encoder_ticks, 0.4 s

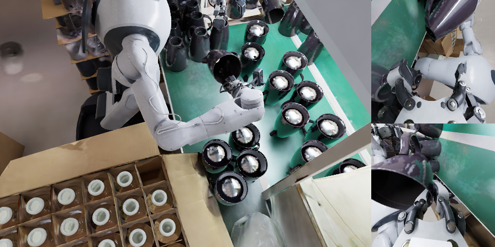R joints -38 -27 48 -92 38 1 85, 368 -196 293, -15 86 -50, 25 -45 -86, 5. L joints 2 -30 -2 -92 -60 -10 -73, 357 119 340, -28 -87 -41, -25 -35 90, 103. Camera 129 -823 1147, 4 45 -89, 100 -8 0
1614,1741,2597,1004,2485,2056,3014,5,2072,1707,2027,999,1368,1930,1216,103

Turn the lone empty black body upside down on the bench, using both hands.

1804,1778,2422,971,2389,2036,3045,0,2008,1734,2044,931,1524,1969,1192,104
